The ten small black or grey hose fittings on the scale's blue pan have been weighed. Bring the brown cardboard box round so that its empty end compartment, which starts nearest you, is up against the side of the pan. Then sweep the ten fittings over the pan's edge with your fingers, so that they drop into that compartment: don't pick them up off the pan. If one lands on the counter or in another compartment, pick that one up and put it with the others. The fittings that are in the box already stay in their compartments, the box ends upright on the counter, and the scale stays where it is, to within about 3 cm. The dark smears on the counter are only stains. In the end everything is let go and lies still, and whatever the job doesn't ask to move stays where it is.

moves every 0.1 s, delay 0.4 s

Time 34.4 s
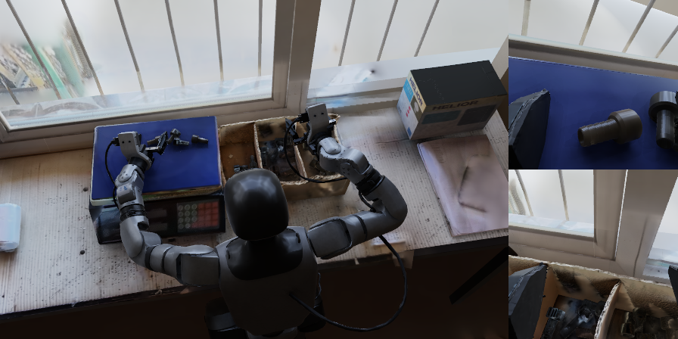C561 R533774449466531589594502535080e580770378 L432797451523516596592464484080e436783362

L532506504498509500500
L532505503498509500500
L532505502498509501500
L533505499498508501500
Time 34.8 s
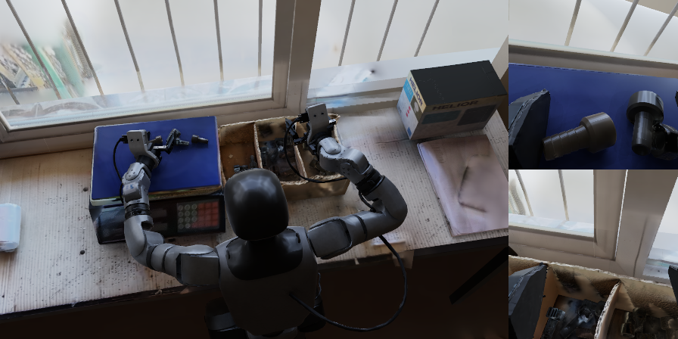C561 R533774449466531589594502535080e580770378 L440797452529516594591464478080e437784363

L533506498498507500500
L532505496498506500500
L531505495498505500500
L531505494498505500500
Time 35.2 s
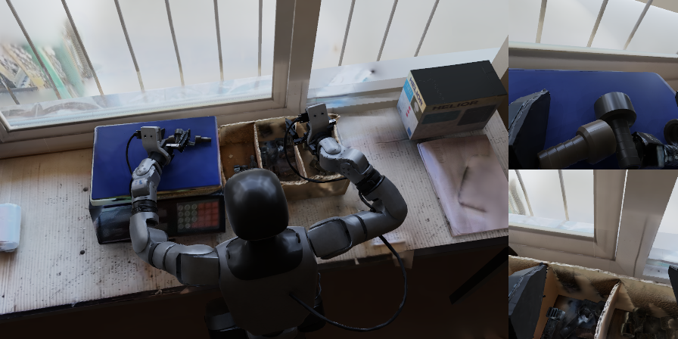C561 R533774449466531589594502535080e580770378 L451797454537516591589465470080e439785365

L532504493499505499500
L531504493499504500500
L531504493498504500500
L531504494498503500500
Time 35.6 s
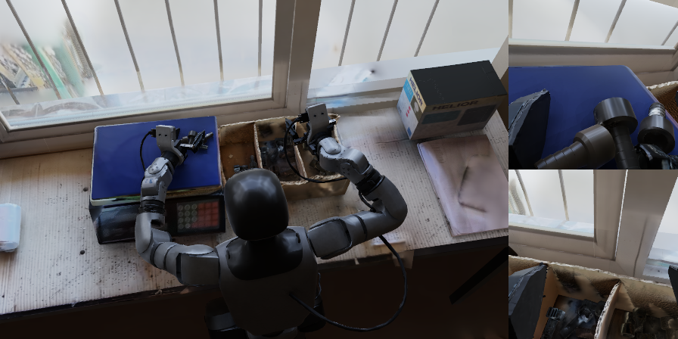C561 R533774449466531589594502535080e580770378 L461797453542517589587465465080e441786365

L530504494
L530504494
L531504493
L530503494
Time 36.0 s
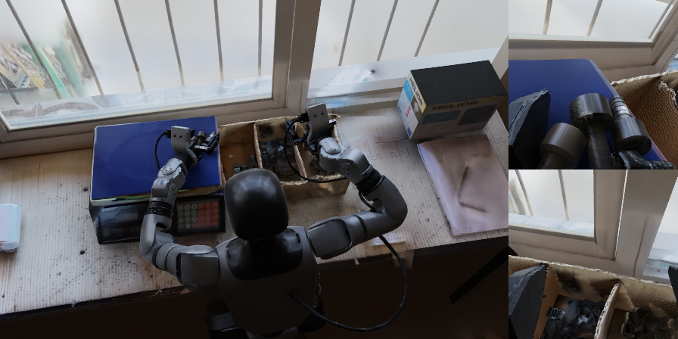C561 R533774449466531589594502535080e580770378 L471797451545517587586465462080e443789365

L530502495
L530501498
L529499500
L530497501
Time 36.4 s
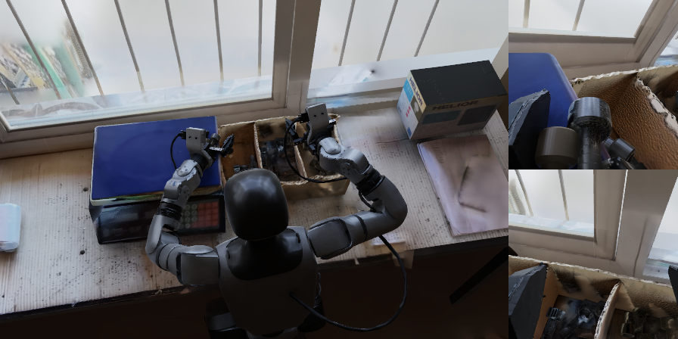C561 R533774449466531589594502535080e580770378 L481797450546517587586465462080e446791366

L527496501
L517495501
L514480501
L514465501
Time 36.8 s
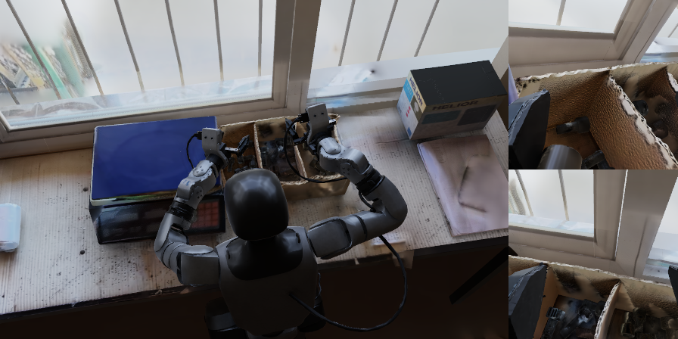C561 R533774449466531589594502535080e580770378 L492797449546519587585464462080e450792368

L513470500
L506486499
L501497500
L501497500
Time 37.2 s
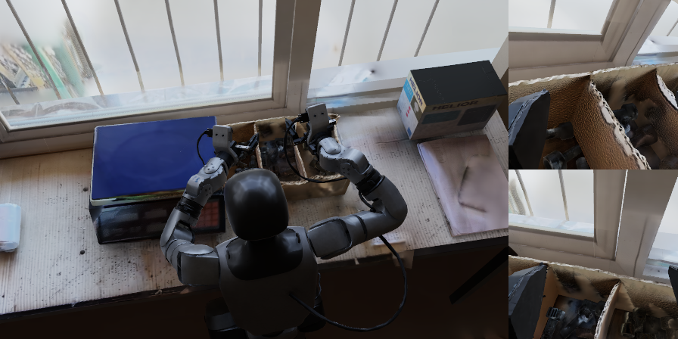C561 R533774449466531589594502535080e580770378 L498791450546519587586465462080e453792370

L501497500
L501497500
L501498500
hold
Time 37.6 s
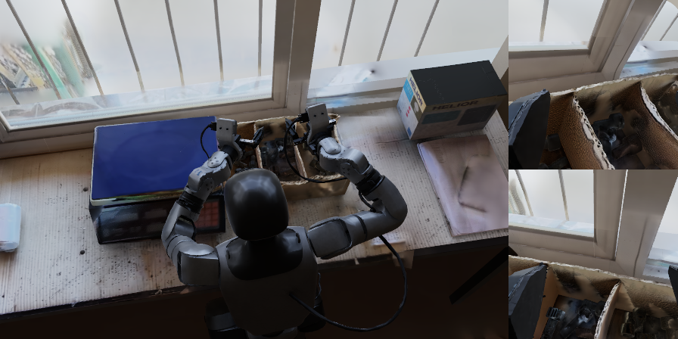C561 R533774449466531589594502535080e580770378 L499788450546519587586465462080e454790373

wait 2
L497493493501505505500
L494486487502511510500
L493482481502515513500
L495482479501517513500
L494483479501517513500
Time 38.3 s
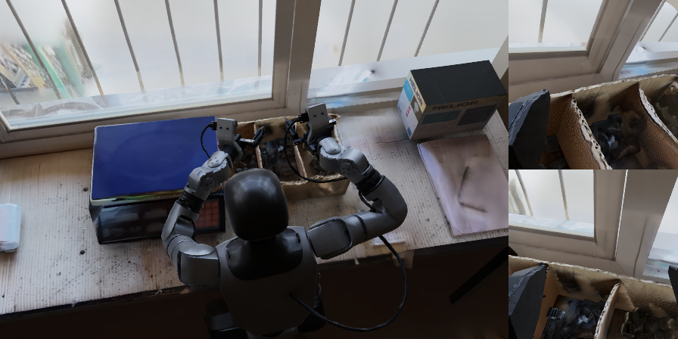C561 R533774449466531589594502535080e580770378 L499787450547519586586466461080e452788373

L492484479501516513500
L492484479501516513500
L490484480500515513500
L490483481500515514500
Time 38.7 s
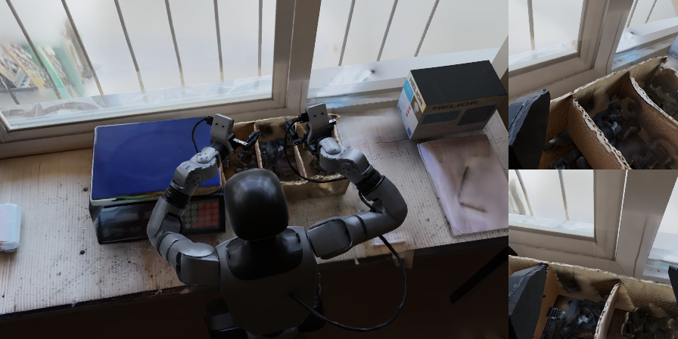C561 R533774449466531589594502535080e580770378 L496779443559524577581483444080e444781373

L490487480500515514500
L488488481500514514500
L487487482500514514500
L487486483500514514500
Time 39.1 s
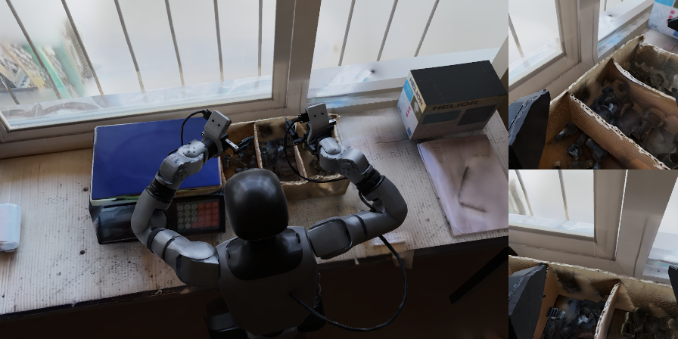C561 R533774449466531589594502535080e580770378 L493771436569533565570497428080e438771373

L485487484500513514500
L486494492500506509500
L490499499499501503500
L494501503
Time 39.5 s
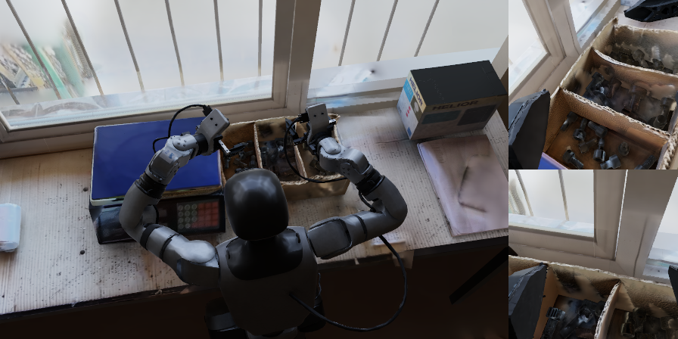C561 R533774449466531589594502535080e580770378 L491765428574543551552511415080e435761371

L494501504
L494501505
L494500505
L495500504
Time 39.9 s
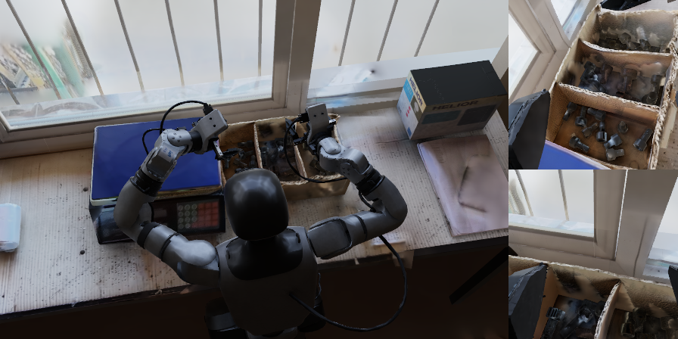C561 R533774449466531589594502535080e580770378 L489763425575549545544514411080e434756370

L497501502
hold
hold
hold
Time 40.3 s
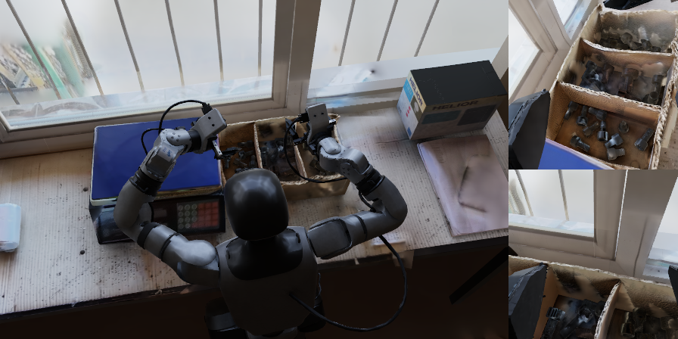C561 R533774449466531589594502535080e580770378 L488763426574549547546514412080e434756370

hold
hold
hold
hold
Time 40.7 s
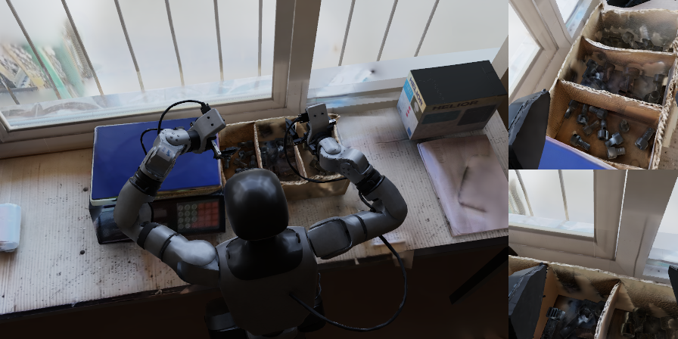C561 R533774449466531589594502535080e580770378 L488763426574549547546514412080e434757370

hold
hold
hold
hold
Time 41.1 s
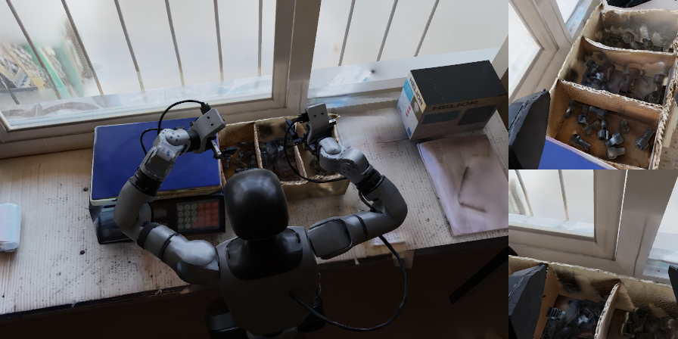C561 R533774449466531589594502535080e580770378 L488763426574549547546514412080e434757370

hold
hold
hold
hold
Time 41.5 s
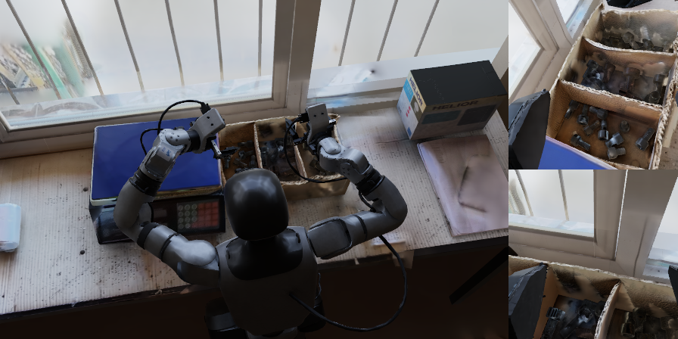C561 R533774449466531589594502535080e580770378 L488763426574549547546514412080e434757370

done
